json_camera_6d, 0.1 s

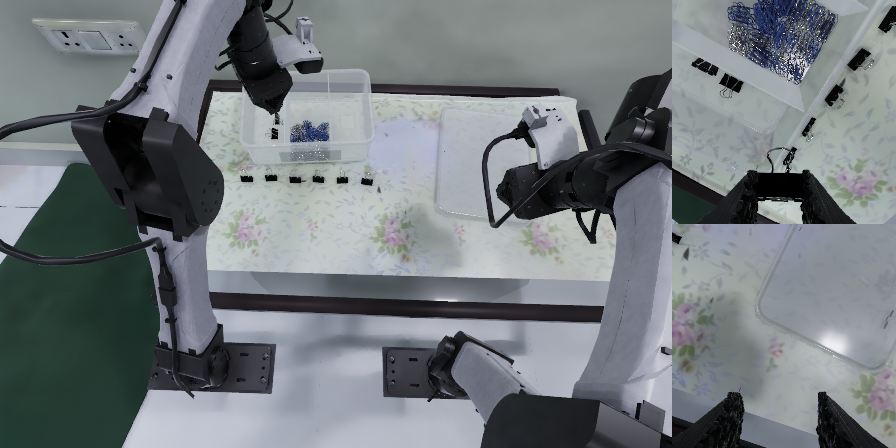R 265 -51 517, -11 -4 99, 96 -25 10, 38. L -112 -210 602, 5 31 95, 49 82 -29, 24. Camera 662, 0 -38 -93
{"right": {"position": [0.265, -0.051, 0.517], "rotation": [-0.249, -0.966, -0.062, 0.962, -0.255, 0.097], "gripper": 0.038}, "left": {"position": [-0.112, -0.210, 0.602], "rotation": [0.868, -0.484, 0.113, 0.494, 0.819, -0.292], "gripper": 0.024}}

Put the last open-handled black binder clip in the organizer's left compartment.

{"right": {"position": [0.265, -0.051, 0.517], "rotation": [-0.250, -0.966, -0.062, 0.962, -0.255, 0.097], "gripper": 0.038}, "left": {"position": [-0.124, -0.218, 0.643], "rotation": [0.941, -0.330, 0.067, 0.332, 0.874, -0.355], "gripper": 0.018}}
